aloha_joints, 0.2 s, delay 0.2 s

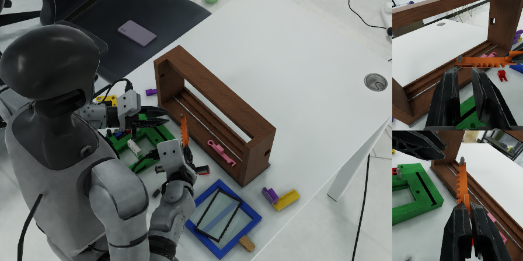R joints 15 -31 18 -39 -4 15 18, 227 -62 107, 72 61 -33, 69 -64 33, 5. L joints -6 52 -41 -38 -24 11 18, 248 26 123, 77 -61 -19, -63 -76 -16, 15. Camera -168 -475 1054, 40 38 -84, 69 -72 0
[-0.097, 0.911, -0.711, -0.661, -0.416, 0.194, 0.311, 0.19, 0.253, -0.536, 0.322, -0.675, -0.062, 0.257, 0.308, 0.06]

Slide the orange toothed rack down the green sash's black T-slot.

[0.063, 1.070, -0.630, -0.827, -0.516, 0.237, 0.376, 0.00, 0.188, -0.616, 0.247, -0.571, 0.065, 0.200, 0.464, 0.00]
